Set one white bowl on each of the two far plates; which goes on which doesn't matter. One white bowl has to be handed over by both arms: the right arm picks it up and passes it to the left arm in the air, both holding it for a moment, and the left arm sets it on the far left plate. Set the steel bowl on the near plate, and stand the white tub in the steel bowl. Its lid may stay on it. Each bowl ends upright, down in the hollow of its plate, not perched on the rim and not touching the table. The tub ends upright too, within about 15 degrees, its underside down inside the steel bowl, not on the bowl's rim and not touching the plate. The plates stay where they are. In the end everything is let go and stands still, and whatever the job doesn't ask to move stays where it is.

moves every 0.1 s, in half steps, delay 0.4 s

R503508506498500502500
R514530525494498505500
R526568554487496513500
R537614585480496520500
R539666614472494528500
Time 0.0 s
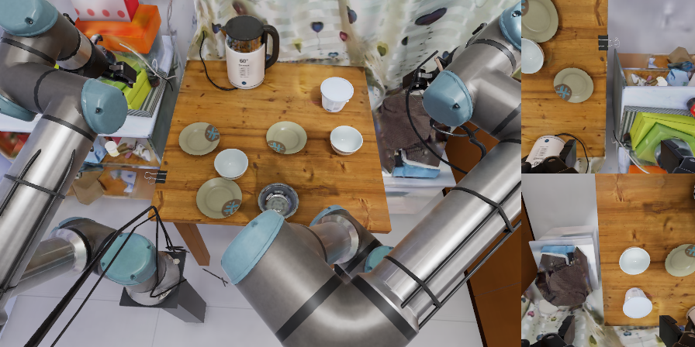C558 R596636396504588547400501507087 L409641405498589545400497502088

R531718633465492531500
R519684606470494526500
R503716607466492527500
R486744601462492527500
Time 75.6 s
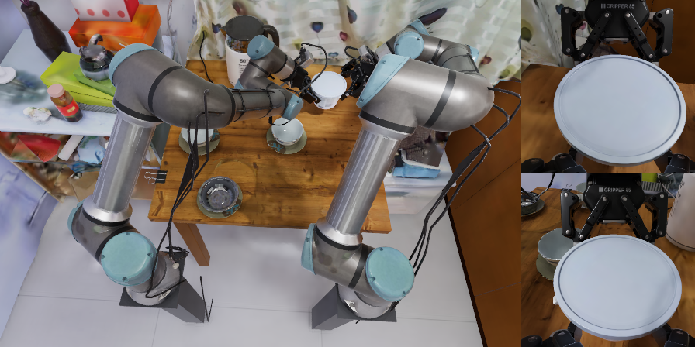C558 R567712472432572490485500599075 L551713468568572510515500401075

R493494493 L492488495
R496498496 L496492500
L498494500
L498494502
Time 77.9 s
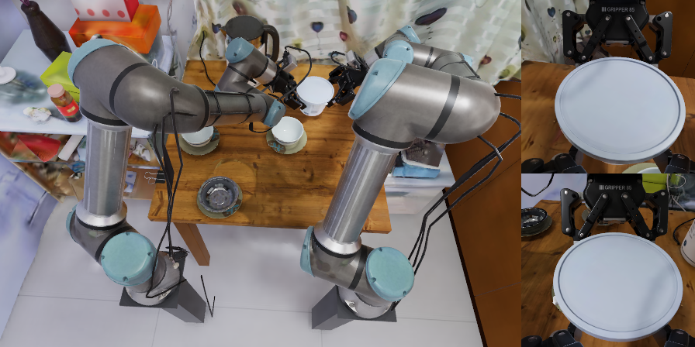C558 R553706457431572492488500599075 L537706455569572509512500401075

R465502465 L467502467
R465502465 L467502467
R465502463500504500500 L467502467500504500500
R472502472 L474502474
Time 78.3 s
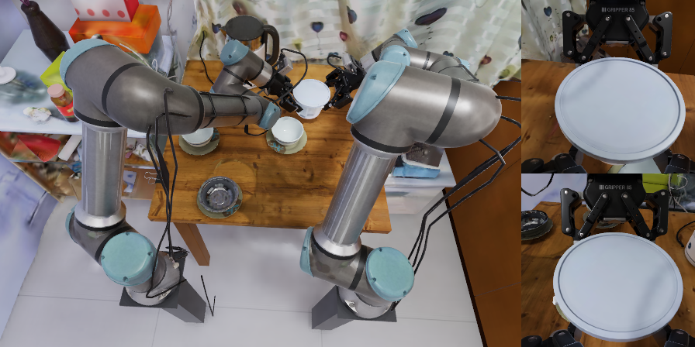C558 R549706454431572493489500599075 L534706451569572508511500401075

R472502472 L474502474
R472502470 L472502472500504500500
R471502467500504500500 L470502469
R467502465 L469502467
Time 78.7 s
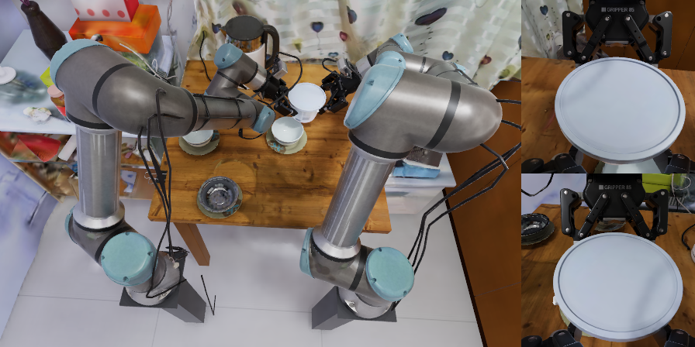C558 R545706449431572493490500600075 L529706447569572507510500400075

R467502465 L467502467500504500500
R467502465500504500500 L467502467
R465502465 L467502467
R465502465 L467502467500504500500
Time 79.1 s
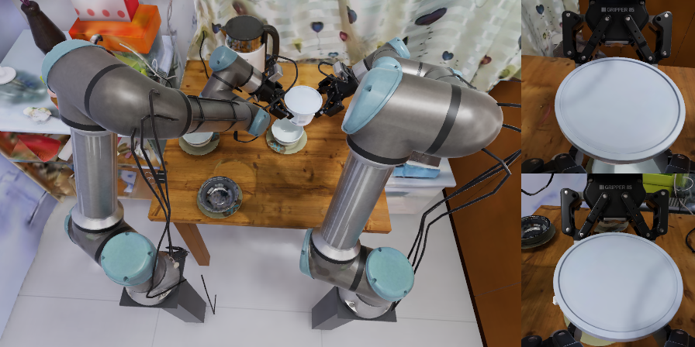C558 R542707446431572494492500600075 L526706444569572506508500400075

R472502472500504500500 L474502474
R472502472 L474502474
R472504472 L474504474500504500500
R471504467500504500500 L470504471
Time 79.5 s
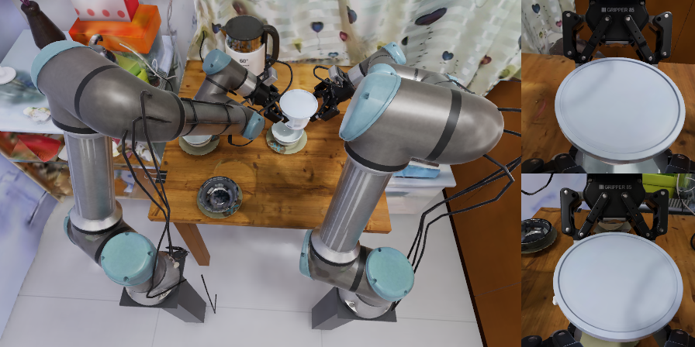C558 R538707442431572495493500600075 L522707440569572505507500400075

R469504465 L468504469
R467504465 L467504467500504500500
R467504465500504500500 L467504467
R465504465 L467504467
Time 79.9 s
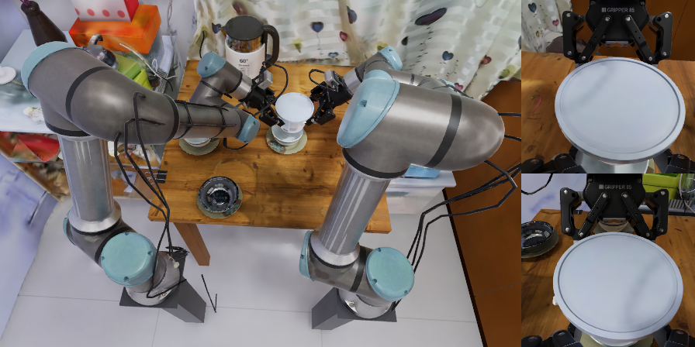C558 R535707438431572496494500600075 L519707436569572504506500400075

R465504465 L467504467500504500500
R472502472 L474502474
R472502472500504500500 L474502474
R472502472 L474504472500504500500
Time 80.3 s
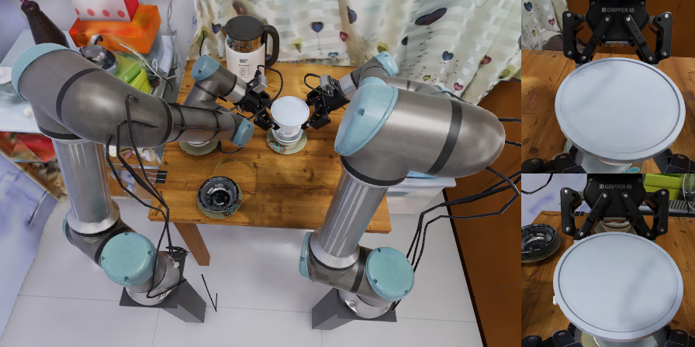C558 R531707434431572497496500600075 L515707433569572503504500400075

R471504467 L470504469
R467504465500504502500 L469504467
R467504465 L467506467500504500500
R465504465500504500500 L467506467
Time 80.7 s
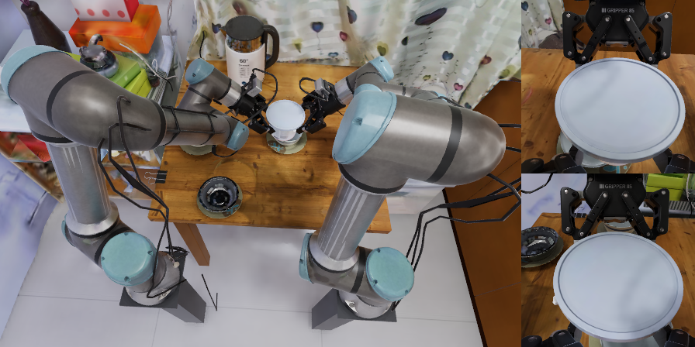C558 R527708430431572498497500600075 L511707429569572502503500400075

R465504465 L467506467500504500500
R465504465500504500500 L467506467
R472504472 L474504474
R472504472 L474504474500504500500
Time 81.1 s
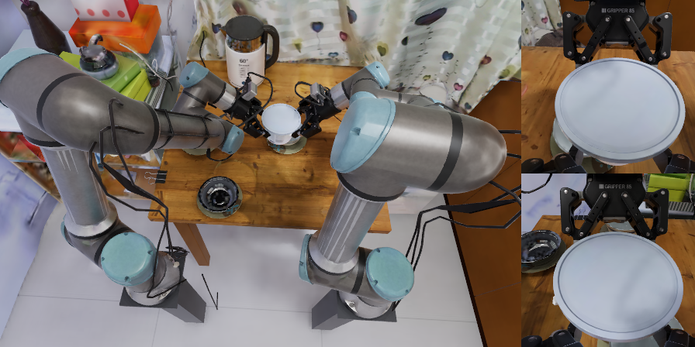C558 R523708426431572499499500600075 L507708425569572501502500400075

R472504472500504500500 L474504472
R470504469 L472504470
R469506467 L469506467500504500500
R467506465500504500500 L469506467
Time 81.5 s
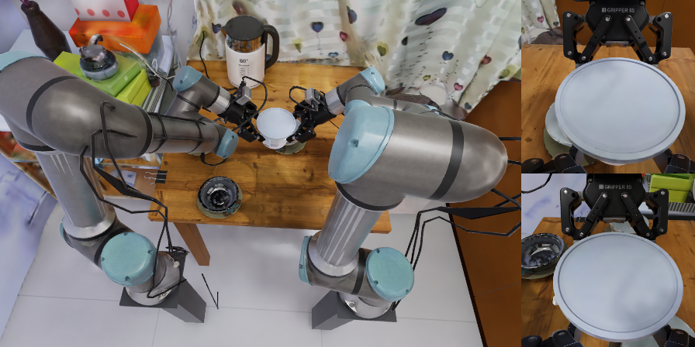C558 R519709422431572500500500600075 L503708421569572500500500400075

R467506465 L467506467500504500500
R465506465 L467506467
R465504465500504500500 L467506467498504500500
R472504472 L472506474
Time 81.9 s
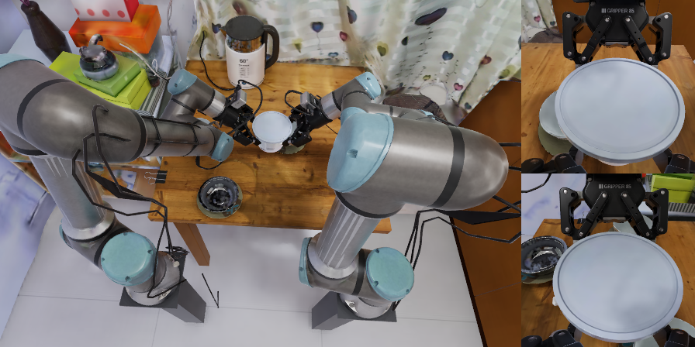C558 R516709418431572501502500600075 L500709417570572499499500400075

R472504472 L474506472
R472504470500504500500 L472506472500504500500
R470506469 L470506469
R469506467 L469506467500504500500
